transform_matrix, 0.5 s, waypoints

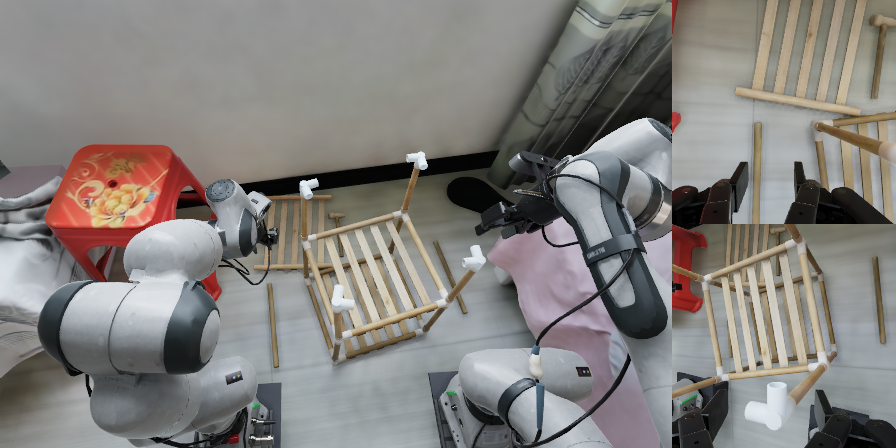R 285 -313 607, 7 41 -91, 4 -91 -41, 74. L 444 247 300, 9 -10 -99, 12 -99 11, 43. Camera -110 50 1338, 52 -3 -86, -6 -100 -1
right matrix: 0.997 0.042 0.068 0.285 0.010 -0.910 0.414 -0.313 0.079 -0.412 -0.908 0.607; gripper: 0.074
left matrix: 0.988 0.124 0.091 0.444 0.132 -0.986 -0.097 0.247 0.078 0.108 -0.991 0.300; gripper: 0.043

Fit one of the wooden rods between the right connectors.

right matrix: 0.995 0.049 0.084 0.262 0.007 -0.895 0.445 -0.321 0.097 -0.442 -0.892 0.606
left matrix: 0.989 0.108 0.102 0.432 0.119 -0.987 -0.107 0.250 0.089 0.118 -0.989 0.222; gripper: 0.042
